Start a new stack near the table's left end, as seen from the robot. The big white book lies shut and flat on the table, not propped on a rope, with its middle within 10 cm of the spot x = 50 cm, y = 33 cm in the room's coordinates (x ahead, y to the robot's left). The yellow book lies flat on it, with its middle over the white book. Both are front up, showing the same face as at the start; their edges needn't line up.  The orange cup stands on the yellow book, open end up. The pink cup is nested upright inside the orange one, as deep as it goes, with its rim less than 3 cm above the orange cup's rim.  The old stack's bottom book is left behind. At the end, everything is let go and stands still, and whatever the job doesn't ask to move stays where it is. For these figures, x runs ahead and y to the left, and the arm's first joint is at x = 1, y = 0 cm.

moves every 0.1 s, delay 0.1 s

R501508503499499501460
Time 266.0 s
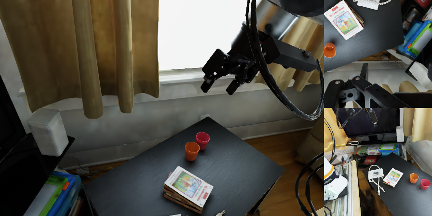C537 R535569356467594505413472460088e621476257

R502517506499498502460
R505535512498496503463
R506551518497494505473
R508568523495492507482
R509580528494491508491
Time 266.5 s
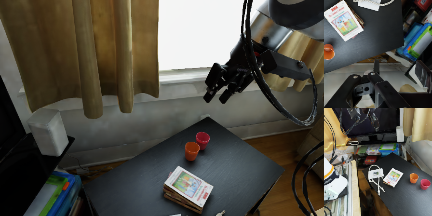C537 R537580359464593501416468457049e617474267

R510588532494490508500
R511592535494490508500
R510593538495490507500
R510592543495490506500
R509593545496489505500
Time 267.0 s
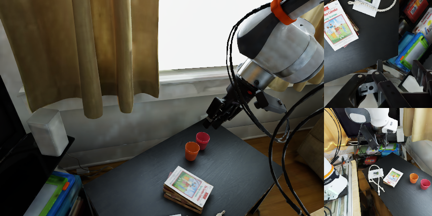C537 R542611367453587488426453451049e602473296

R508594544495488506500
R508595544495488507500
R509596544494488508500
R510597544494489509500
R508597543494489510500
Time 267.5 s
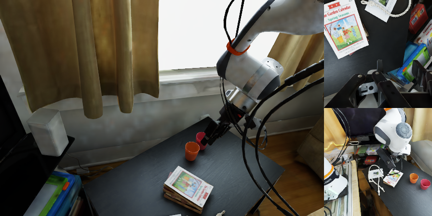C537 R548642378450583475437445445049e579490328

R506595541494490510500
R504594540494490511500
R503588538494491511500
R503583536495491510500
R503576530495491509500
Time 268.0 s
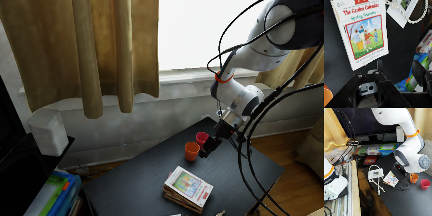C537 R552674389446575463449435443049e575521352

R502570525496492508500
R499562519497493507500
R497557513498495506500
R496549508498496504500
R495542504499497504500
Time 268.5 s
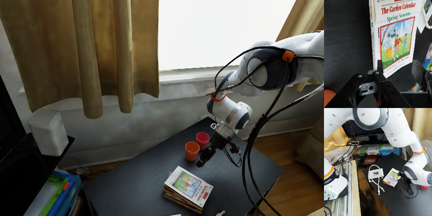C537 R552697394444571457456431443049e579547360

R495533503499497503500
R495527502499498503500
R497519503
R498513503
R499507504
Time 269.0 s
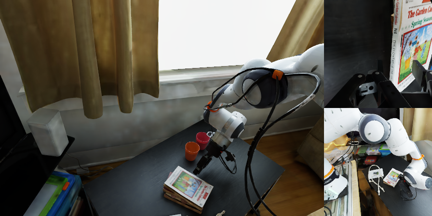C537 R551708393444570455458430442049e580558361

R500502504
R500499504
R500498503
R500497502
R500498502
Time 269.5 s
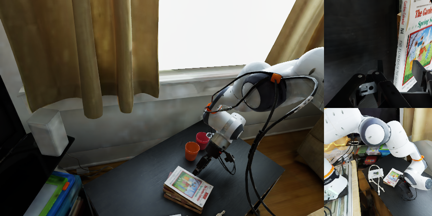C537 R551709394444570456459430442049e581561361

R501498501
R501498501
hold
hold
hold
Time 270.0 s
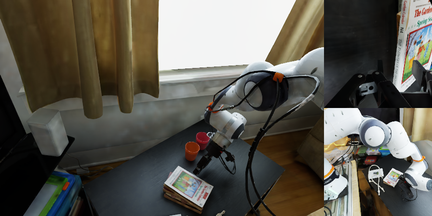C537 R551708394443569455460429443049e583561361

hold
hold
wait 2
R497503496
R494505492
R490506488
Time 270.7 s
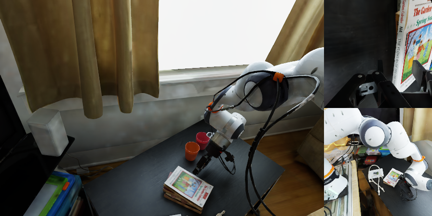C537 R550709393443568455460428443049e582561361

R488507485
R489507485
R491506486502501498500
R494504489502501498500
R495502490503502498500
